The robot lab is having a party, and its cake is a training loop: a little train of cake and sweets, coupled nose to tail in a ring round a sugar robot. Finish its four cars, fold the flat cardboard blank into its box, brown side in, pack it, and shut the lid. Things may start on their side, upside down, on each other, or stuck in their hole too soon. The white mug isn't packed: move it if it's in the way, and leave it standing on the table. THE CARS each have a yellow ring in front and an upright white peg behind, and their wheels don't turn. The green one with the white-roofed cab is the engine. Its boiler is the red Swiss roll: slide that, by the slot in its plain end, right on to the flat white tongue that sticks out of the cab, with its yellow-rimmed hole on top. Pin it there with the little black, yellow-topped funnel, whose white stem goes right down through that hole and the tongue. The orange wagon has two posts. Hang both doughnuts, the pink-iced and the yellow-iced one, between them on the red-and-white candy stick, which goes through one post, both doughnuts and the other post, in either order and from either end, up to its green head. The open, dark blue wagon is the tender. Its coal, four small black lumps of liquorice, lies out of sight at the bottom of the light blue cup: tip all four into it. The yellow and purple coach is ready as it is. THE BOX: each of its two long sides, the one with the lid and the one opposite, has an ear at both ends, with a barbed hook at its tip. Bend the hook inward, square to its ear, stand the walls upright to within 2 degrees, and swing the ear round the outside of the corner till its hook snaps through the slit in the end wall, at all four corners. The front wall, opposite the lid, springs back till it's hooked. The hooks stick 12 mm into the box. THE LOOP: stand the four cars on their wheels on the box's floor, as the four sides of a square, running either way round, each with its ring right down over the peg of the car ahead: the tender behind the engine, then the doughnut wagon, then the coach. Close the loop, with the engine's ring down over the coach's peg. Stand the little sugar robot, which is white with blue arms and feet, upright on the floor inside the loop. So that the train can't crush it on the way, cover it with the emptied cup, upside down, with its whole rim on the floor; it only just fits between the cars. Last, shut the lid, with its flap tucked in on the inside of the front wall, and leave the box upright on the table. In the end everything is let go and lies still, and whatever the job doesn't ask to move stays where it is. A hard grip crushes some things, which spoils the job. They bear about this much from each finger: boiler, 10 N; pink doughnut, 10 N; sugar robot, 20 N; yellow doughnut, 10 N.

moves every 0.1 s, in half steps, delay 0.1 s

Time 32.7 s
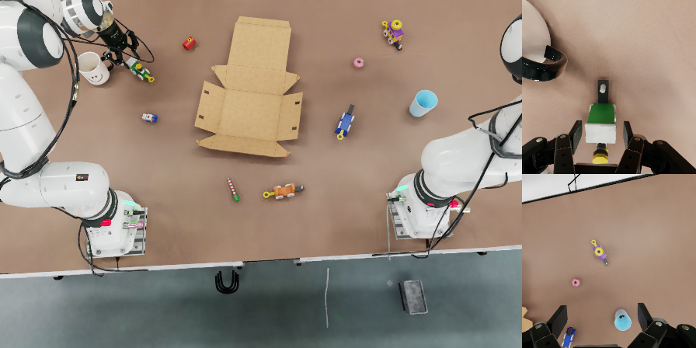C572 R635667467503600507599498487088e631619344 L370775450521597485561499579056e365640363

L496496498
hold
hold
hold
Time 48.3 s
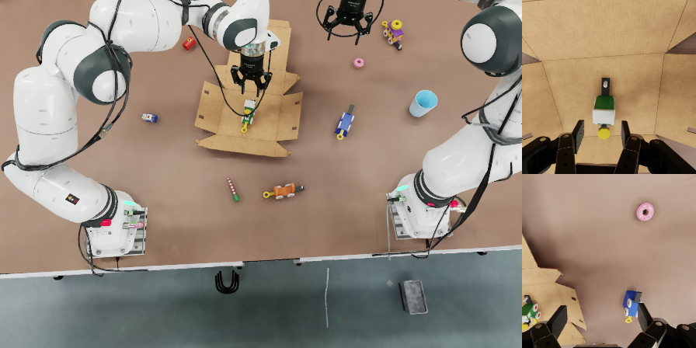C572 R564734437493594467598500478088e618626358 L486761406494596472597500477051e406645355

hold
hold
hold
R500500500500500500467 L495500486500498500489
R500500500500500500467 L491500472501498502489
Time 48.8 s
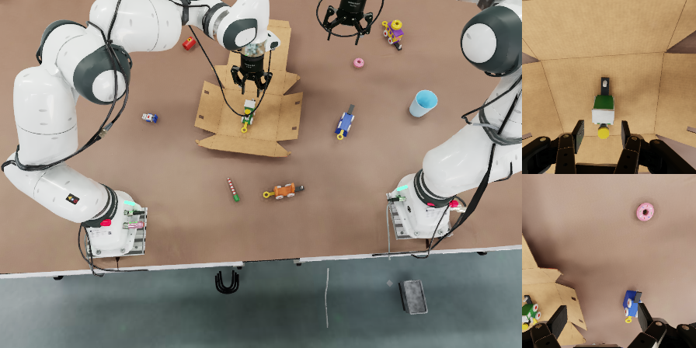C572 R564734437493594467598500478088e618626358 L487761405494596472597500477050e406645355

R500500500500500500468 L488500459503498500491
R500500500500500500484 L484498449
L480494445
L476490446506496501500
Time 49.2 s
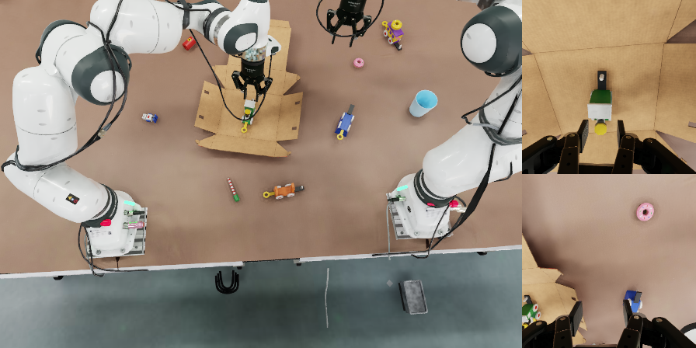C572 R564734437493594467598500478055e618626358 L487762402493595471597499476040e406644355

L473488445507496499500
L471488446507496499500
R474510490 L472488451507496499500
R447518478 L473488455507496499500
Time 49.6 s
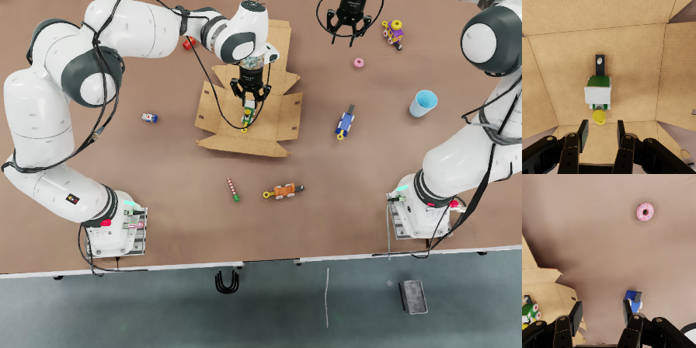C572 R564734437493594467598500478055e618626358 L486762394494596471597499475040e405640351

R424524470 L475490461507496499500
R406530464 L476490463507496499500
R400534466 L477492464506496501500
R403536469 L477492464506496501500
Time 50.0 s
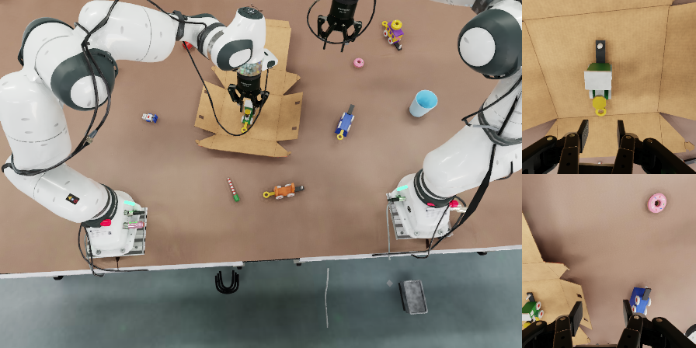C572 R555736432494594468598499479055e616626358 L484762388494596472597499475040e403636348

R401540473497504502500 L479492463507494499500
R402542475495504504500 L479490463507494499500
R400542476495504504500 L479490463507494499500
R398540476495504504500 L477490464508496501500
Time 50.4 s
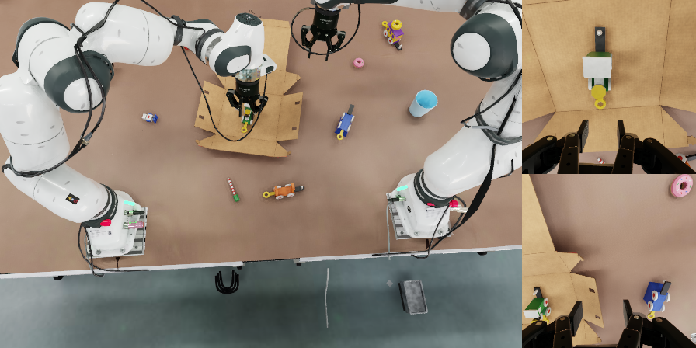C572 R543740426495595469598499479055e612627358 L483762384494596472597499475040e402634346

R393538477495504504500 L477490464508496501500
R390536479494504505500 L477490464508496501500
R388536480494504505500 L479490463510496500500
R388538480494504505500 L479490463509496498500
